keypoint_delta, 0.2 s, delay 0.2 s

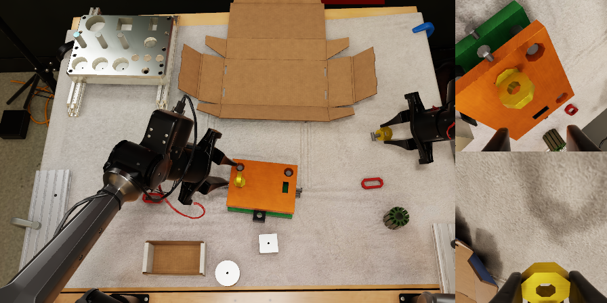R 299 796 355, -54 81 23, 20 39 -90, 29. L -50 715 246, 62 78 14, 43 -48 76, 35. Camera 853, -6 93 37, 100 7 0

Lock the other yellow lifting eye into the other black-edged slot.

R479496481479484484481478537 L520496479478510520461514550
